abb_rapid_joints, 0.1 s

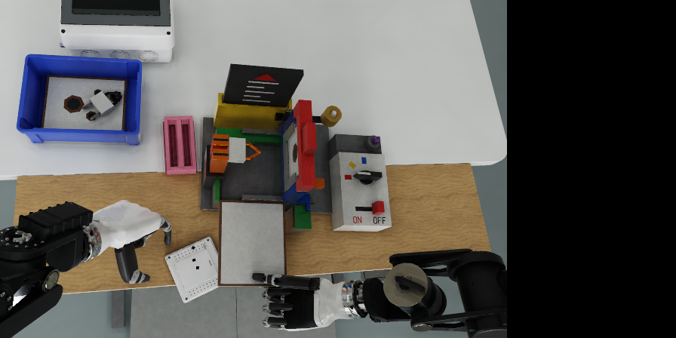R joints 36 -15 -4 96 61 -24 8, 188 82 64, 72 69 0, 0 0 -100, 9, tips -109 120 150, -122 157 165, -106 114 121, -122 112 104, -143 110 95. L joints -40 54 5 -90 88 3 -10, 224 234 44, -53 -55 -64, 83 -47 -29, 60, tips 47 99 186, 50 191 196, 52 125 145, 71 129 131, 93 133 126. Camera 153 203 774, 29 -17 -94, -4 -98 17
T_ROB_R: MoveAbsJ [35.5,-14.7,-3.7,95.8,60.7,-24.4,7.6], vmax, fine, tool0;
T_ROB_R: g_MoveTo 9.5;
T_ROB_R: Set_thumb [-108.7,120.1,149.8];
T_ROB_R: Set_index [-122.1,157.1,165.4];
T_ROB_R: Set_middle [-106.3,114.1,121.0];
T_ROB_R: Set_ring [-122.1,112.1,104.3];
T_ROB_R: Set_little [-143.5,110.1,95.4];
T_ROB_L: MoveAbsJ [-39.7,53.9,5.4,-90.4,88.4,2.5,-9.5], vmax, fine, tool0;
T_ROB_L: g_MoveTo 59.5;
T_ROB_L: Set_thumb [47.0,99.5,186.3];
T_ROB_L: Set_index [49.6,191.2,196.0];
T_ROB_L: Set_middle [52.3,124.7,144.6];
T_ROB_L: Set_ring [70.6,129.5,131.2];
T_ROB_L: Set_little [92.7,133.2,125.8];

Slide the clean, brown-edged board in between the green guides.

T_ROB_R: MoveAbsJ [35.6,-14.7,-3.7,95.1,60.5,-24.0,6.9], vmax, fine, tool0;
T_ROB_R: g_MoveTo 0.0;
T_ROB_R: Set_thumb [-108.8,120.0,149.8];
T_ROB_R: Set_ring [-122.0,112.1,104.2];
T_ROB_L: g_MoveTo 64.3;
T_ROB_L: Set_thumb [47.0,99.7,186.3];
T_ROB_L: Set_index [49.6,191.0,196.1];
